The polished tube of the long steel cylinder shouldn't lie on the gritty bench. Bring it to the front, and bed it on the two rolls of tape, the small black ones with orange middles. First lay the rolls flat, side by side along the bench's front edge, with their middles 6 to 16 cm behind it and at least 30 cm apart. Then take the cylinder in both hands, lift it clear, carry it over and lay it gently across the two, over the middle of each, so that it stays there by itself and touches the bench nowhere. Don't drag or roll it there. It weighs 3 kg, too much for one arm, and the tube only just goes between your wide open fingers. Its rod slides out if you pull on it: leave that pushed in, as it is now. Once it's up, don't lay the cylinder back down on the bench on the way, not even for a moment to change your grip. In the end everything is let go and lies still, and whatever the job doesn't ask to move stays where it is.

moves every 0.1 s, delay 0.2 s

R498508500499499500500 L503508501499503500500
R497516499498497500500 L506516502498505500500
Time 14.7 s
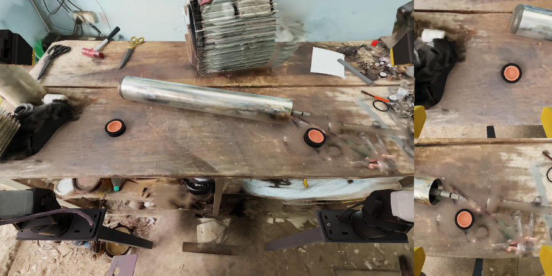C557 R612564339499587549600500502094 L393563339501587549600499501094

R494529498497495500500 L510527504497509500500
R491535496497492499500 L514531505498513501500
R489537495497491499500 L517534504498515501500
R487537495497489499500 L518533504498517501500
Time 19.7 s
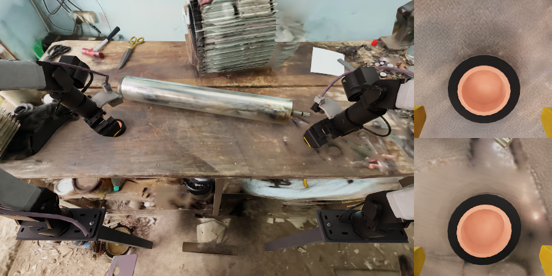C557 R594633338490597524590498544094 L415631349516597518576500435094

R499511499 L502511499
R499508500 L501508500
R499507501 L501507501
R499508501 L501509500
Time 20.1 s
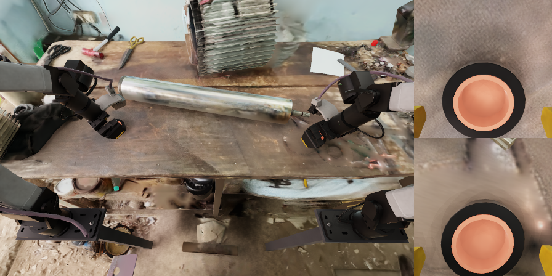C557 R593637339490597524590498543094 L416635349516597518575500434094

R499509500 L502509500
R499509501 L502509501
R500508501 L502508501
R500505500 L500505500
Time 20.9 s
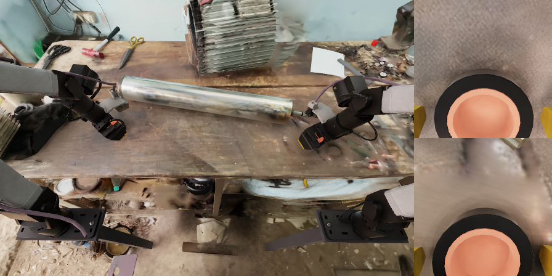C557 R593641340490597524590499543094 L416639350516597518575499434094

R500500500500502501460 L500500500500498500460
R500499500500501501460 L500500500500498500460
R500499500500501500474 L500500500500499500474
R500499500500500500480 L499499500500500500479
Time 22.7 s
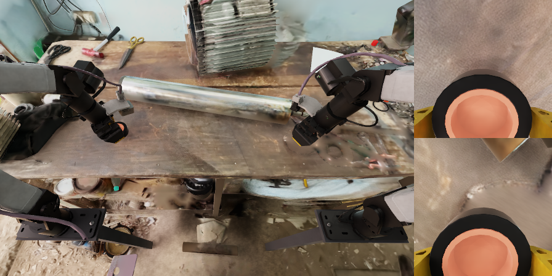C557 R575626334486598516577500564068 L424632341519598509558496419069

R456488501503487502490 L522485493505520497490
R470492502502492501490 L516486496504515497490
R470494502502492501490 L516489494504515498490
R464494502502490501490 L517492492503516498490
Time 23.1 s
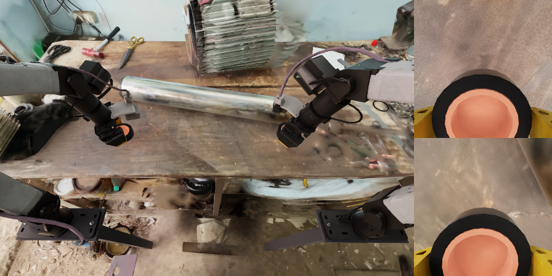C557 R561623331482597516565500576068 L430630338521598506543497410069

R457495501502487502490 L520494489503518498490
R461505502503485502490 L521500486503521498490
R467514503503484503490 L520505484502522498490
R476514503502486502490 L517504487502519498490
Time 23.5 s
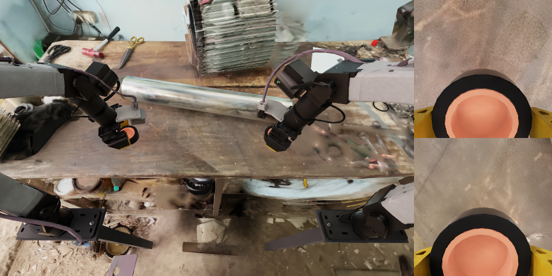C557 R551624329481597513555500583068 L435630335522597504528497404069

R485516501501487501490 L513505492502515498490
R491517500501489501490 L510508495501511498490
R494519499500490501490 L508510494500509498490
R498520495498491500490 L506510494499508499490
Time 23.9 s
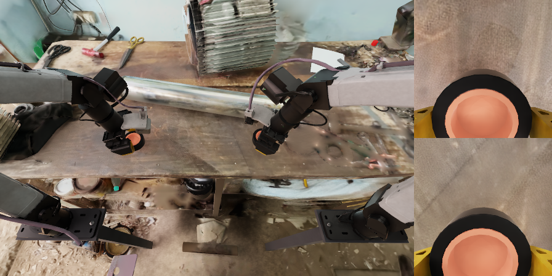C557 R544630330478597513546498589068 L440632331524597502512499401069

R497517495498492501490 L506507494500507499490
R497513496499493501490 L506505496500507498490
R498508497499495501490 L504503497500505499490
R498508497498496501490 L503504498500504499490
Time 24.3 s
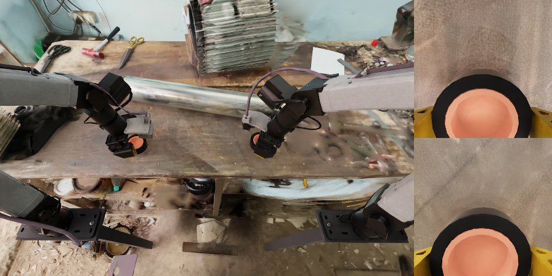C557 R543635330478597512541498591068 L441635330524597500506499400069

R497509498499496501490 L503506498500504499490
R498511498499496501490 L503507497500504499490
R499511497498496501490 L503508497499504499490
R499508497498497501490 L503505498499503499490
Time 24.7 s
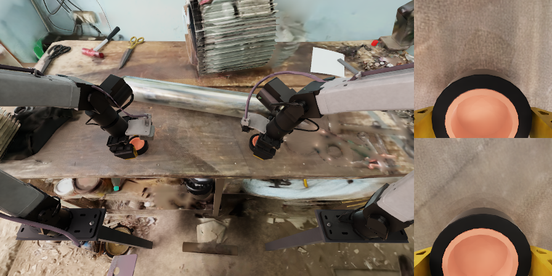C557 R543638330477597512539498592068 L442637330524597500504499400069

R498505498499497501490 L502503498500503499490
R498502499499497501490 L502500498500503498490
R498502499499497501490 L502500498500503498490
R498502499 L503499499
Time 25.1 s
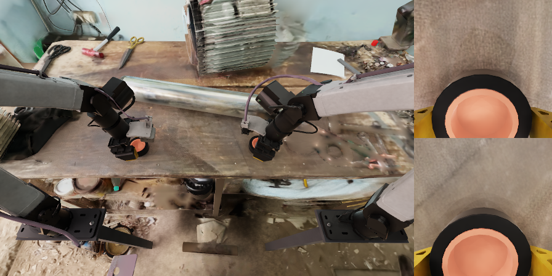C557 R543639330477597511538498592068 L442639329524597499503498400069

R498502498 L503499499
R498501499 L502499500
hold
hold
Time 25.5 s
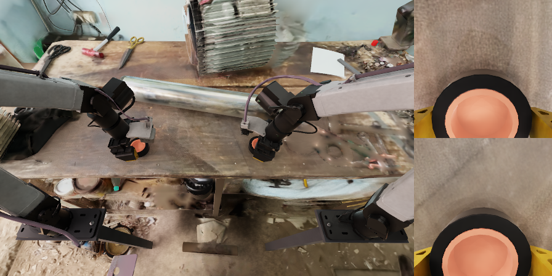C557 R543640329477597510537499593068 L442639329525597499502498400069

hold
hold
hold
hold
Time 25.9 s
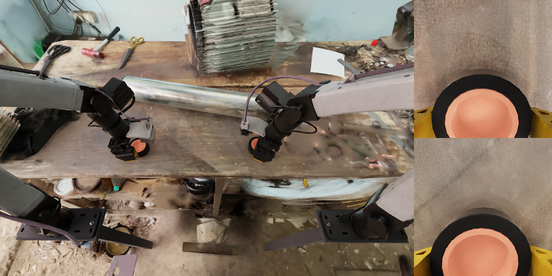C557 R542640329476597510535499594068 L443639329525597498500498400069

R500500501500501500526 L500499500500499501526
R500499501500501500526 L500499500500499501526
R500499500500501500519 L500499500500499501519
hold
R500493501 L500492501
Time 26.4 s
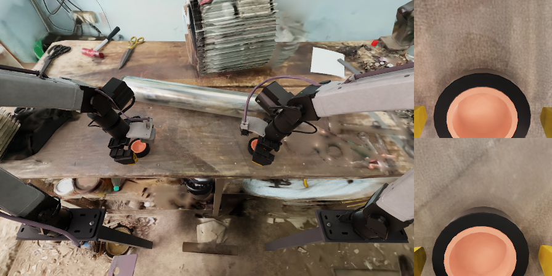C557 R542640329476597510535499594093 L443639329525597498500498400093

R500487501 L499485501
R500470503 L500469510502500500500
R496453508503500501500 L502454523505501499500
R492437517507498503500 L502448543508504499500
R491430522510497503500 L499450556509506499500
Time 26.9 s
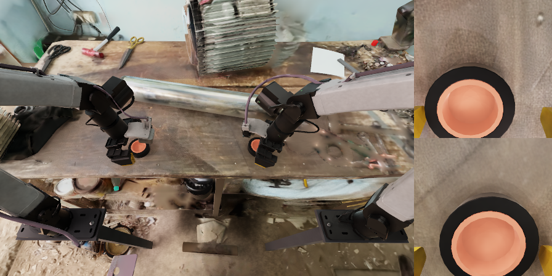C557 R545638327481598504535503594093 L442635327523597494500494400093

R495434527510495502500 L496457563509507500500
R499441532511495500500 L493465563507508502500
R503457538510495500500 L493475557506509502500
R504473541509495499500 L493481553506508502500
